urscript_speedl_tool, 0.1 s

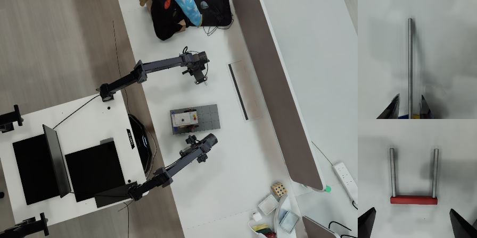R 91 1420 -51, -15 98 -9, -50 1 87, 83. L 114 1407 422, 32 95 2, -87 30 -38, 29. Camera 1469, 0 100 9, 100 0 0

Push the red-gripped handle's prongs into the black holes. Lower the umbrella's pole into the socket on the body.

speedl(in_tool([0.001, -0.003, 0.091, -0.01, -0.02, -0.03]), a=5) # right
rq_move(30) # right
speedl(in_tool([-0.001, 0.001, 0.081, 0.04, -0.02, 0.04]), a=5) # left
rq_move(178) # left
